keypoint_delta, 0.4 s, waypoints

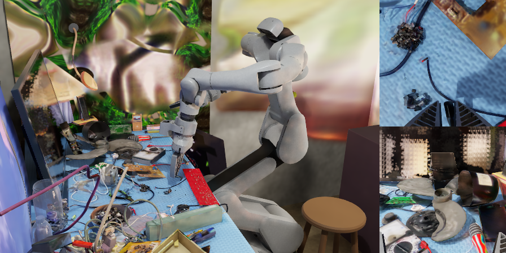R -71 638 1981, -88 36 -31, -32 2 95, 119. L -62 755 1527, -21 98 3, 37 5 93, 14. Camera 817, 0 34 94, 100 0 0

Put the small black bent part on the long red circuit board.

L545500568504499498500499533
